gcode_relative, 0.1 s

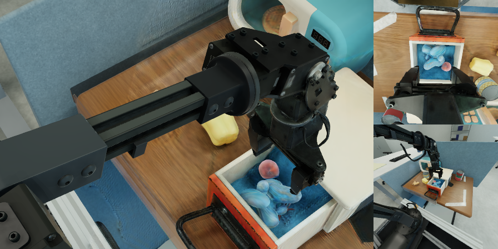R 261 2 142, 0 0 -100, -6 100 0, 50. Camera 32 -154 593, 33 47 -82, 82 -57 0

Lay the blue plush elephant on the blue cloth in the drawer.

G91 G1 X-0.2 Y-0.4 Z-0.6 A0.0 B0.0 C0.0 S51.0
